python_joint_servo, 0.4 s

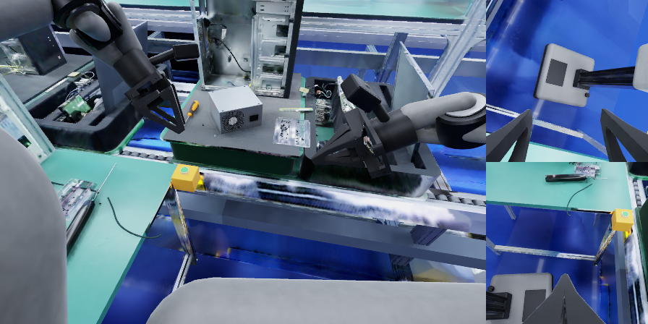R joints -59 91 -65 -138 51 4 -46, 357 -68 225, 3 84 -55, 100 -4 -1, 0. L joints -65 70 -46 -112 34 50 -87, 432 184 241, -24 -54 -81, -88 -23 41, 60. Torso joints 658. Base. Camera 61 55 507, 71 1 -70, 2 -100 0
right.servo_j([-1.035, 1.587, -1.140, -2.403, 0.886, 0.075, -0.806])
right.gripper.move(0.000)
left.servo_j([-1.127, 1.218, -0.811, -1.950, 0.599, 0.879, -1.517])
left.gripper.move(0.060)
torso.move(0.658)
base.move(0.000, 0.000, 0.000)

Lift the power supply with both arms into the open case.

base.move(0.019, 0.001, 0.002)
